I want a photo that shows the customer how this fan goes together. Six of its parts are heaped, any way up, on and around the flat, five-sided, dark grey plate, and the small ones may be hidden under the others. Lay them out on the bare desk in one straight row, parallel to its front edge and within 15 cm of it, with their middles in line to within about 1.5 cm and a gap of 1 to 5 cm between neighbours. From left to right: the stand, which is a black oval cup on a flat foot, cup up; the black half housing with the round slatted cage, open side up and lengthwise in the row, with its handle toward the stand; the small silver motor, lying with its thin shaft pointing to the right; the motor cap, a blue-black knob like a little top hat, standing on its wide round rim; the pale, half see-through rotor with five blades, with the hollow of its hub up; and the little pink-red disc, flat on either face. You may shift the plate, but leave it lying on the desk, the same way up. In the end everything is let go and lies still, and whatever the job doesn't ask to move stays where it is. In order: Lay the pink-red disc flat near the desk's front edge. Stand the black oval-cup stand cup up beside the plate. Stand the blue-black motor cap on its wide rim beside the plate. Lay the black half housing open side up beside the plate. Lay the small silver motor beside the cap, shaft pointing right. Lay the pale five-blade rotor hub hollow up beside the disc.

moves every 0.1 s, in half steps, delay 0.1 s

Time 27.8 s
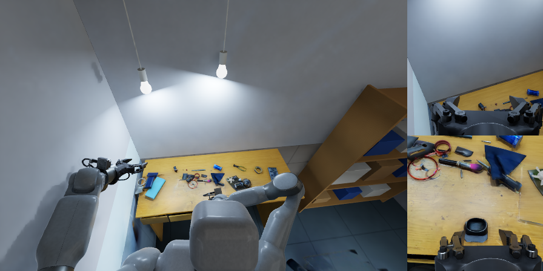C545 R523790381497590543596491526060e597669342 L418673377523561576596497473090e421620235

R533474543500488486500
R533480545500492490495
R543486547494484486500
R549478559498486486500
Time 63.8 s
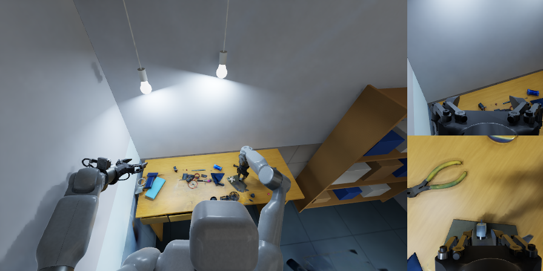C545 R572798423498600497568499426034e583674350 L418673377523561576596497473090e421620235

R500514500
R500508500500498500493
R500504500500498500493
R500500500500500500486
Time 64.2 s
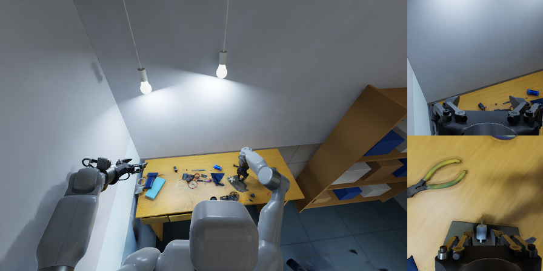C545 R572801423498600497568499427030e583675350 L418673377523561576596497473090e421620235

R500500500500500500486
R500500500500500500486
R500500500500500500489
R500500500500500500490
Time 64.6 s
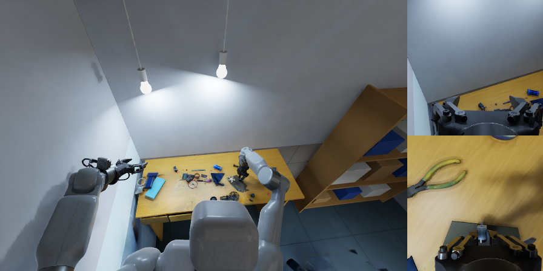C545 R572801423498600497568499427016e583676350 L418673377523561576596497473090e421620235

R500500500500500500494
R500500500500500500494
R500490500500500500494
R500480500
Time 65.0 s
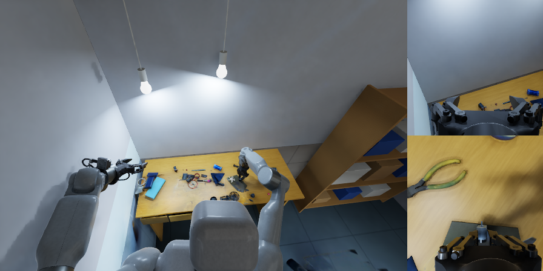C545 R572801423498600497568499427016e583675350 L418673377523561576596497473090e421620235

R500446500
R500420502
R498440506
R496476506
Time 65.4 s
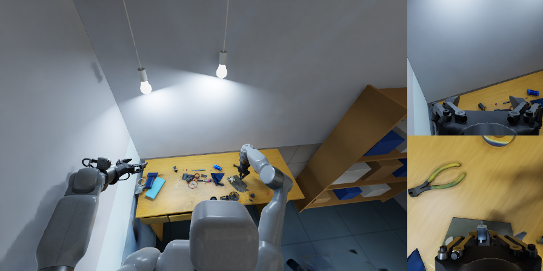C545 R573791423499600497568499427016e584670349 L418673377523561576596497473090e421620235

R498498498
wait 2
R500484484500514502490
R501468470500528502490
R503470450502532502490
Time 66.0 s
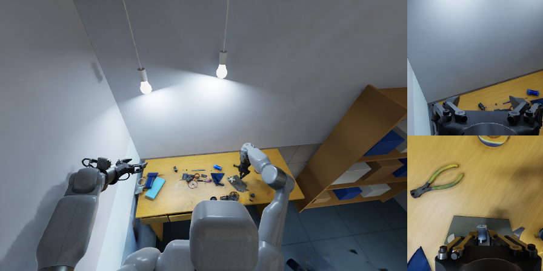C545 R572788420498600497560499420016e587666346 L418673377523561576596497473090e421620235

R505484436502530502490
R507494442500520502490
R507502444500518502490
R507510438500522502490
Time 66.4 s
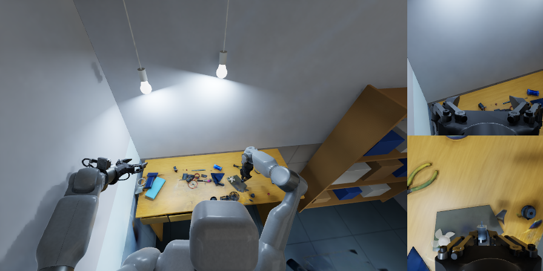C545 R572786410496600499545501411016e593658339 L418673377523561576596497473090e421620235

R507514432498520502490e519468470
R507520434500522502490e515472474
R509524438500524500490
R507526440498520500490
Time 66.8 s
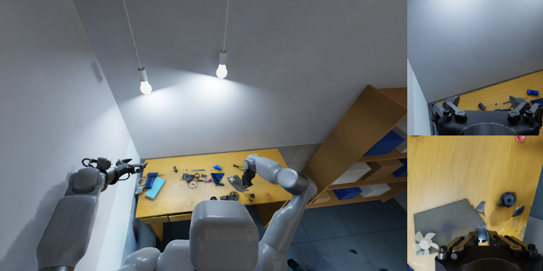C545 R573790399495600500532501405016e597654335 L418673377523561576596497473090e421620235

R505530458498520500490
R503530472500520502490
R502528478500516502490
R504526478498514502490
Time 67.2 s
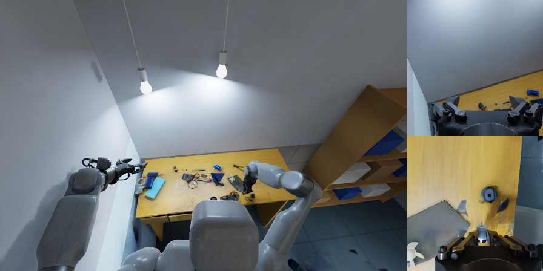C545 R573795392494600501518502402016e600655332 L418673377523561576596497473090e421620235

R502518486498508500490
R502516492e494502506
R502516496
R502518496
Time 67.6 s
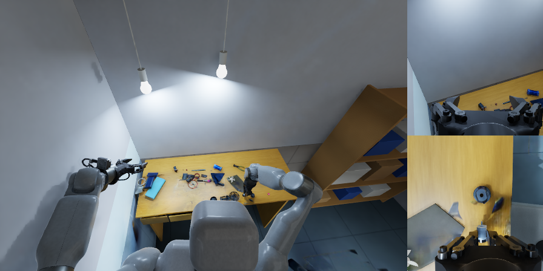C545 R573798390494600500513501401016e601656333 L418673377523561576596497473090e421620235

R502516498
R502510500
R502508500
R502510502
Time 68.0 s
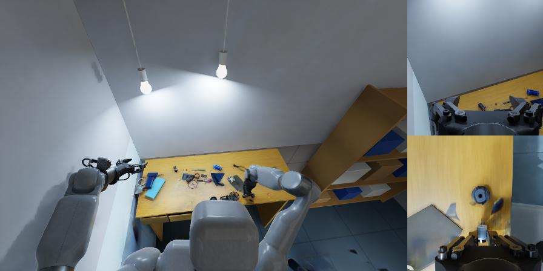C545 R574801390494600500513501401016e601657334 L418673377523561576596497473090e421620235

R500508500500500500514
R500504500500500500512
R500502502500500500509
hold
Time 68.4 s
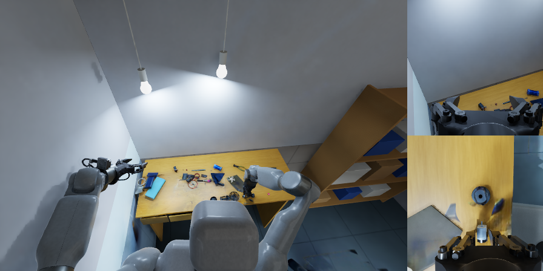C545 R574802390494600500513501401026e601658334 L418673377523561576596497473090e421620235

hold
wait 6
R500486500
R500472498
R500450502
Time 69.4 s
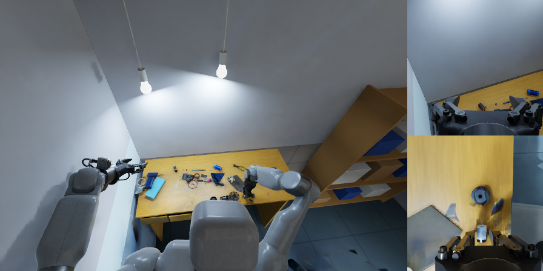C545 R573800390494600500513500401027e601656333 L418673377523561576596497473090e421620235

R504438502
R502446508510512508507
R500460512516522516508e543478447
R500472512516526522512e551492447
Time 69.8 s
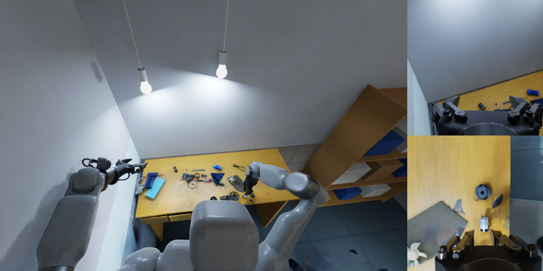C545 R572791391490599504508505400030e604652328 L418673377523561576596497473090e421620235

R496476520517526524509
R489482526517524526512
R489486528515524526508
R485490534513524526512
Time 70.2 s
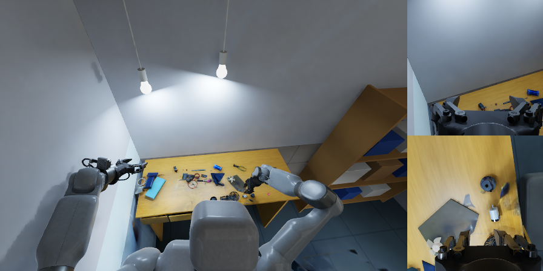C545 R570786397473594521486518403046e615655318 L418673377523561576596497473090e421620235

R481490538513522528508
R479496540513520530512
R483502542513522530508e528538489
R483506542511520530512e522538496
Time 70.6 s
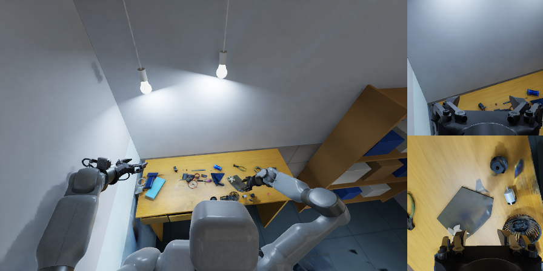C545 R566784406460585533470522407057e621661314 L418673377523561576596497473090e421620235

R485508540509518528508
R485512540509520530512
R483514538509518532508
R485520534507518532505
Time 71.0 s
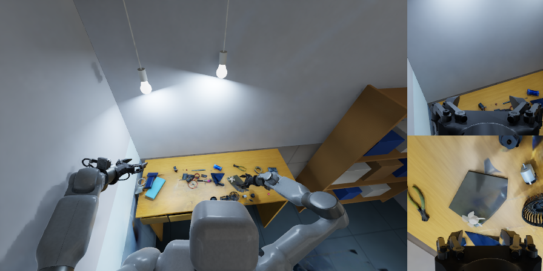C545 R560783416446569547452521415072e625670314 L418673377523561576596497473090e421620235

R487522532505516530500
R494520518502510518500
R498520514500510516500
R492512518504510520500
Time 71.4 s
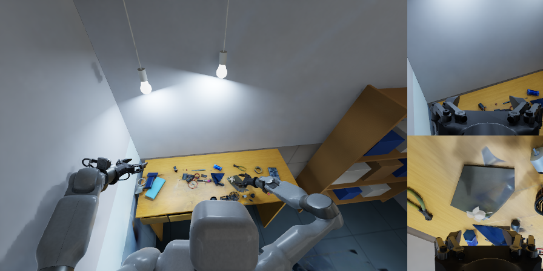C545 R558785421440559554442515420073e626678316 L418673377523561576596497473090e421620235

R496518514502508518500
R498518506500506512500e494518514
R498514506500504510500
R496516504500504512500
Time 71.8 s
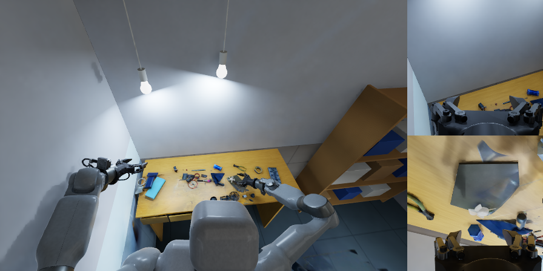C545 R557787424436551558437509423073e626683319 L418673377523561576596497473090e421620235

R498518504500506514500
R496518504500506514500
R496516504500504512500
R496512502500502506500
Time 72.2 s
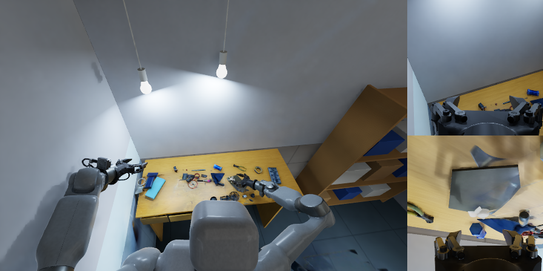C545 R556789426434544561433503425073e625687320 L418673377523561576596497473090e421620235

R498508500
R500500500
hold
hold
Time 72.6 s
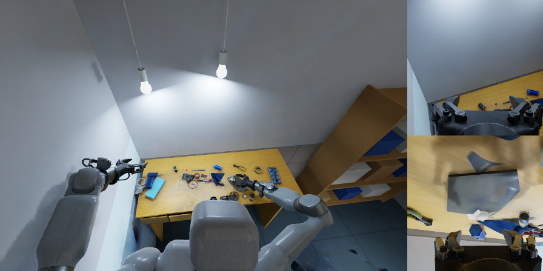C545 R556790426433543561433502426073e624690322 L418673377523561576596497473090e421620235

R490518512
R475536523
R474542515
R480536508
R492524504
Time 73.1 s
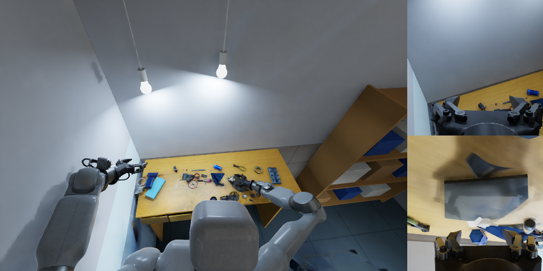C545 R552796429434543561433502426073e621693326 L418673377523561576596497473090e421620235

R494516502e502522498
R498508502500500500495e506516492
R504504500500502500495
R504504498498502500494
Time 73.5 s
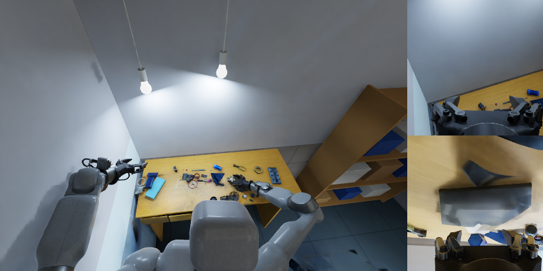C545 R551798430433542561433502426071e621695327 L418673377523561576596497473090e421620235

R500502498498500500494
R498500498500500500494
R500500500500500500494
R500500498500498500494
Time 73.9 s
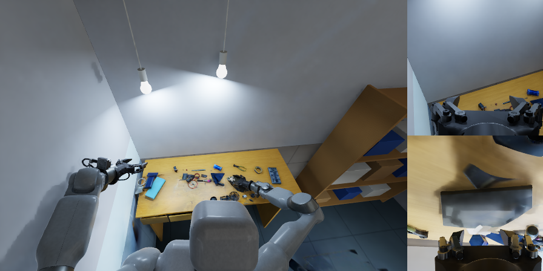C545 R551798430434543562433502426063e621695327 L418673377523561576596497473090e421620235

R500500500500500500494
R502500502500500500494
R500500498500500500494
R500500500500500500494
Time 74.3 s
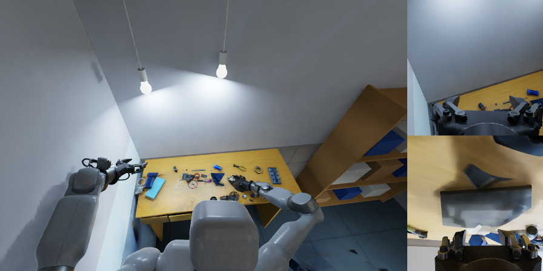C545 R552798430434543561433502426055e621695327 L418673377523561576596497473090e421620235

R500500500500500500494
R500500500500500500494
R500500500500500500495
R500500500500500500495
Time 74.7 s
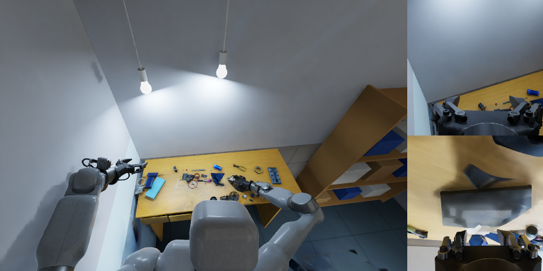C545 R552798430434543561433502426053e621695326 L418673377523561576596497473090e421620235

R500490500500500500507
R500480500
R500438500
R502404500
R502422506
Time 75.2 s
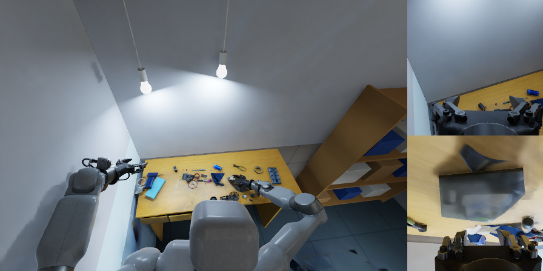C545 R551789429434544561433501426053e623692324 L418673377523561576596497473090e421620235

R502464506
hold
R502502498
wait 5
R510488492494510506500
R520476488488520514500
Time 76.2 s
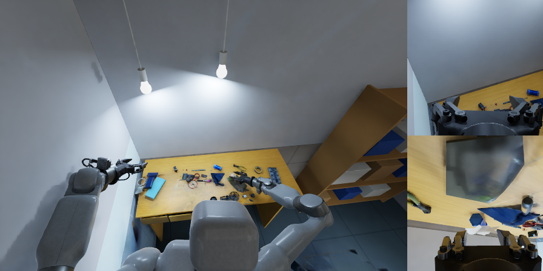C545 R552784430434543562432501427053e626688320 L418673377523561576596497473090e421620235

R542474479486526518500
R559480469486526518500
R542488479492516510500
R544494479496514510500
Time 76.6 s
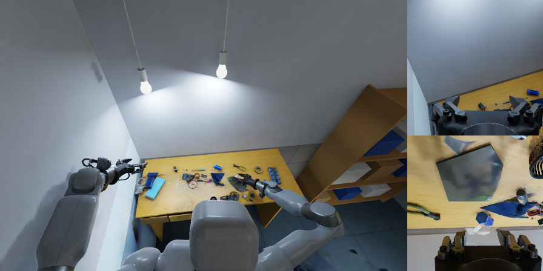C545 R560781425440543567422486439053e632687310 L418673377523561576596497473090e421620235

R553496471494518512500
R561504467492518512500
R561502469492516512500
R565504467492516512500
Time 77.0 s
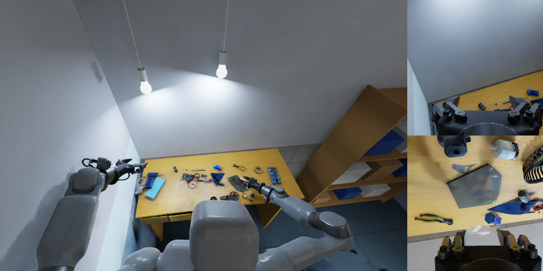C545 R571781419444542571417477449053e636689298 L418673377523561576596497473090e421620235

R561504469494516512500
R536502483471532539500
R512500496449546569500
R498494500444548579500e500498500
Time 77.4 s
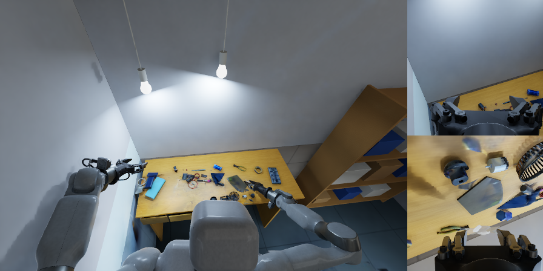C545 R580781416448543574420444477053e639691290 L418673377523561576596497473090e421620235

R498500498444546579500e500498502
R498502500442546579500
R498500502442548577500
R500500500442548577500
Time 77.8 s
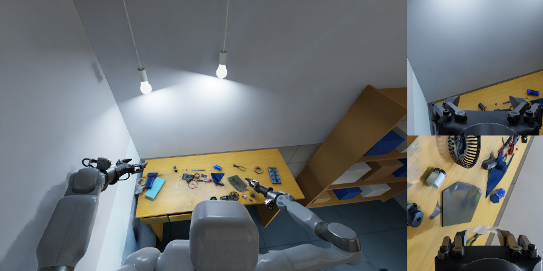C545 R581782416449544574468411531053e639692290 L418673377523561576596497473090e421620235

R498500498442546579500
R500502498442546579500
R500502500442548579500
R498502498442546579500
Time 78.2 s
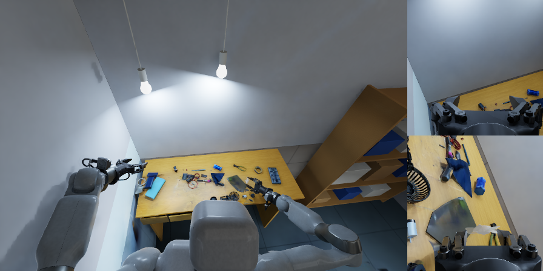C545 R581783416449546573527428564053e639692289 L418673377523561576596497473090e421620235

R496502498442546577500
R526508485463534549500
R549510469486518522500
R563516465494516512500
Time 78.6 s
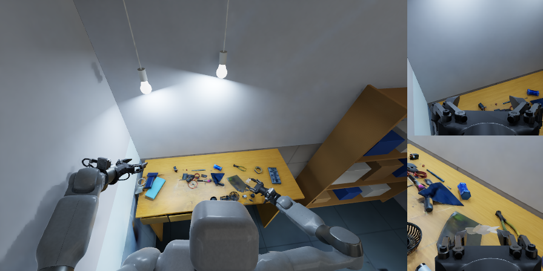C545 R583784413448546572568472567053e640694286 L418673377523561576596497473090e421620235

R565520465494516512500
R565522463492518514500
R563524465492518512500
R561530465492518514500
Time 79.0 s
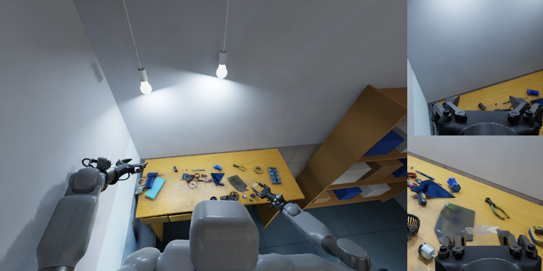C545 R596788406453544576579482559053e641697275 L418673377523561576596497473090e421620235

R559534465490520516500
R547532471492516512500
R532532479492518514500
R526536483492520518500
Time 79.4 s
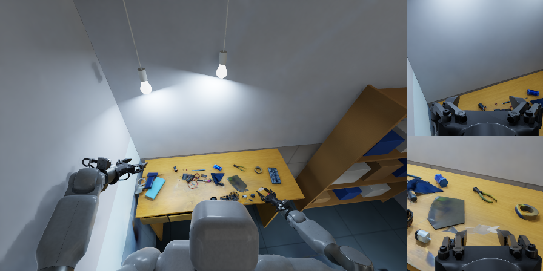C545 R604792401457543579586493550053e641698271 L418673377523561576596497473090e421620235

R514532484494514512500
R506532490496504504500
R500526498
R500526498
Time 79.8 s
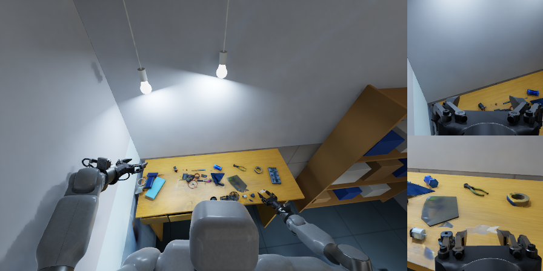C545 R606797399460542582590500543053e641697273 L418673377523561576596497473090e421620235

R498520496
R500516498
R504516494
R506516490
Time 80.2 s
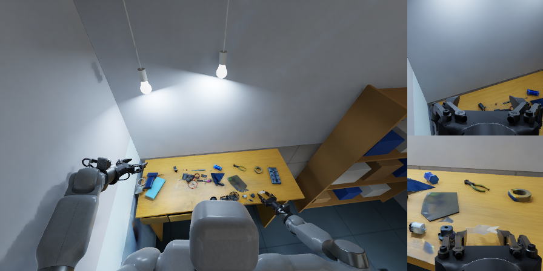C545 R606800399460542581590500544053e641696277 L418673377523561576596497473090e421620235

R504514490
R504514490
R506516488
R504516488
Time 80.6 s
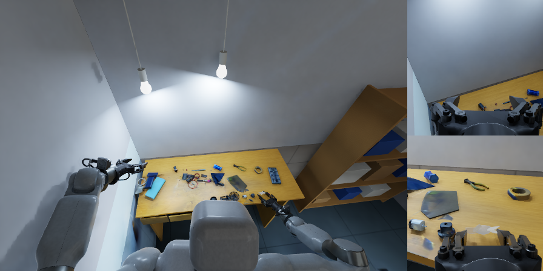C545 R607801398460541582590500544053e641696277 L418673377523561576596497473090e421620235

R504514488496500498514
R504514490496500498512
R502506494498502500508
hold
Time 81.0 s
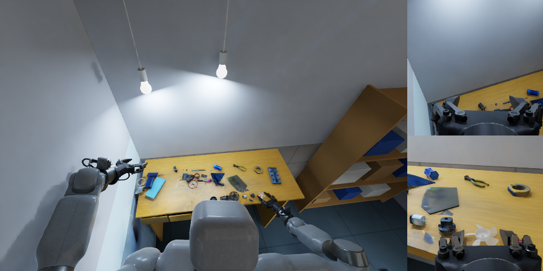C545 R608802397460543581590500544064e641697277 L418673377523561576596497473090e421620235

hold
hold
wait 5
R502488496
R506476490
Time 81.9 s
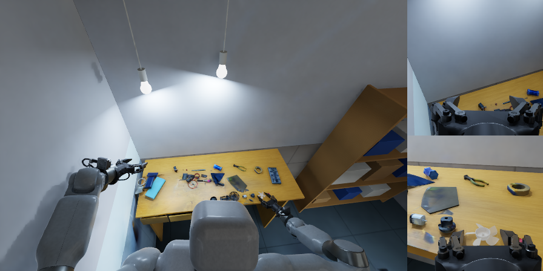C545 R607803396461544581590500544064e641697275 L418673377523561576596497473090e421620235

R512450486
R514436482
R520424480506502502500
R522420478506502502500
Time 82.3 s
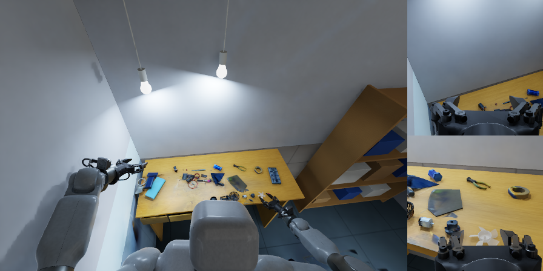C545 R608795392460545580589501545064e641700261 L418673377523561576596497473090e421620235

R518446488
R510474500
R500494502
R498496502
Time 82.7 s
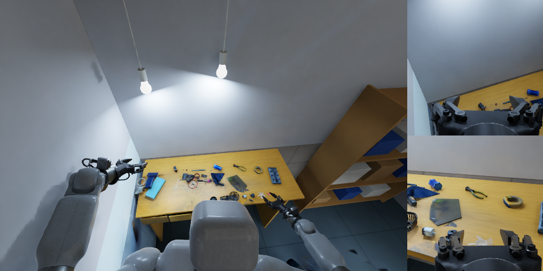C545 R611787389461543581590500544064e639703249 L418673377523561576596497473090e421620235

R498496502
R498496502
hold
hold
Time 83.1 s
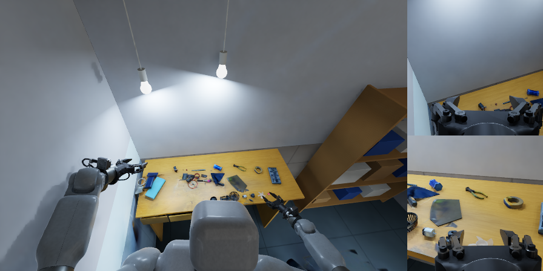C545 R611787389460543581590500544064e639703249 L418673377523561576596497473090e421620235

hold
hold
hold
hold
